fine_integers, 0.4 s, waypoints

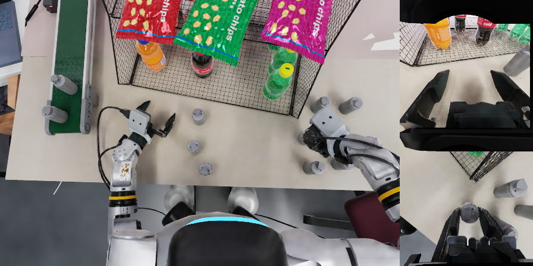R 246 -245 58, 35 31 -88, 66 -76 0, 34. L 315 164 26, 84 -42 -34, -43 -90 5, 82. Camera 131 9 707, 17 6 -98, 4 -100 -5
24581,-24502,5787,-27113,-10111,-6718,3416,31549,16415,2591,23032,-4819,16035,8160

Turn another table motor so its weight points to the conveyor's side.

24460,-24275,5049,-29461,-4182,-7176,2388,31550,16420,2596,23032,-4821,16037,8160
